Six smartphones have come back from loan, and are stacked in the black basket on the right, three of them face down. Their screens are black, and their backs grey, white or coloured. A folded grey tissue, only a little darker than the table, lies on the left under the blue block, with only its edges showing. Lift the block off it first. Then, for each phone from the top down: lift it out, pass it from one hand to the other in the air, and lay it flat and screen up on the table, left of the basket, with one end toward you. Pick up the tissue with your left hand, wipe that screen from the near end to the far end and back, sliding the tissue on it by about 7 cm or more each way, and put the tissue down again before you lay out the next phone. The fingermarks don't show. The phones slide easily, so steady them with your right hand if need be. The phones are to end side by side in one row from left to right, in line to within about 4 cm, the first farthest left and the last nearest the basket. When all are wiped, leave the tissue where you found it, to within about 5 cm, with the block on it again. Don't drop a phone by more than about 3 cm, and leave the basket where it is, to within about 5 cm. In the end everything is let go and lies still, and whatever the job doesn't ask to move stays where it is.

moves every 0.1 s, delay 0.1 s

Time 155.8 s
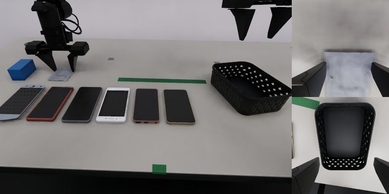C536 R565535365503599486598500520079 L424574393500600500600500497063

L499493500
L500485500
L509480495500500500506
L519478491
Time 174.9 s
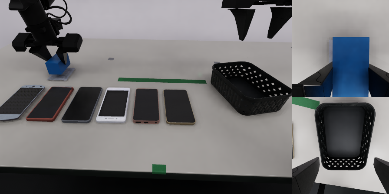C536 R565535365503599486598500520079 L424565389501595530600500498040

L499509500
L499504500500500500523
L499502500500500500523
L500500500500500500517
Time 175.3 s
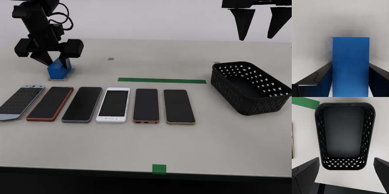C536 R565535365503599486598500520079 L424568389501595530600500498052

hold
L500493499500500500518
L500484500500500500518
L499473499500500500512
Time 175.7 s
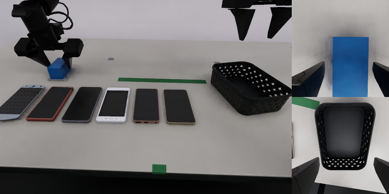C536 R565535365503599486598500520079 L424567389501595530600500498072

L498466499
L494464495
L491465493
L487467490
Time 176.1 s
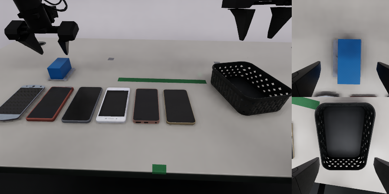C536 R565535365503599486598500520079 L422554388500595530600500498079

L485469488
L482471486
L482472485
L485478487
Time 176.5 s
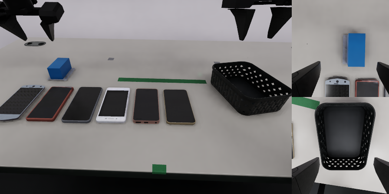C536 R565535365503599486598500520079 L416542383501595530600500498079

L489485491
L495492495
L498497499
hold
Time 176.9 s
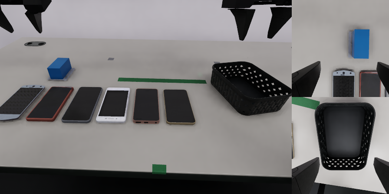C536 R565535365503599486598500520079 L412536380501595530600500498079

hold
hold
hold
hold
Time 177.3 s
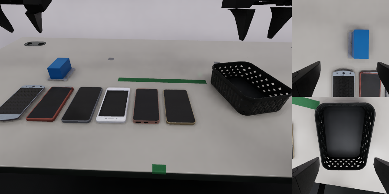C536 R565535365503599486598500520079 L412536380501595531600500498079

hold
hold
hold
hold
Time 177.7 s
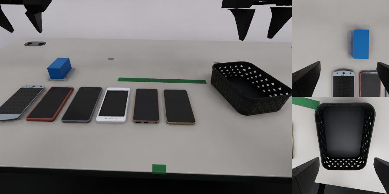C536 R565535365503599486598500520079 L412536380501595530600500498079

hold
hold
hold
hold
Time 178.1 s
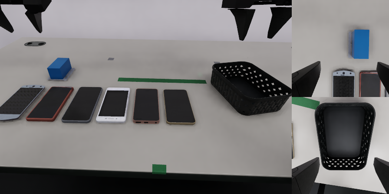C536 R565535365503599486598500520079 L412536380501595530600500498079

done
